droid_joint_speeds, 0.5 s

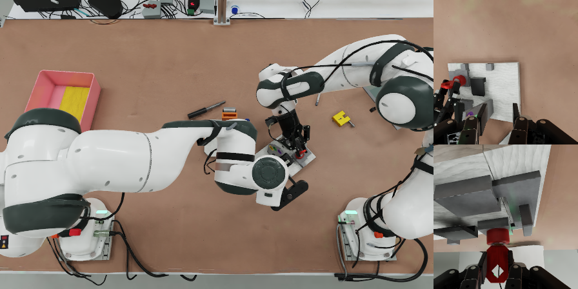R joints 25 34 13 -115 2 89 12, 241 -302 70, -74 -43 -52, 48 -88 6, 30. L joints -88 25 5 -108 19 147 48, 129 -163 166, 24 -24 -94, -53 78 -34, 36. Camera -96 30 1036, 36 0 -93, 0 -100 0

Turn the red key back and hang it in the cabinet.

[0.13, 0.02, 0.05, 0.03, -0.22, -0.05, -0.10, 1.00, 0.00, 0.00, 0.00, 0.00, 0.00, 0.00, 0.00, 0.60]
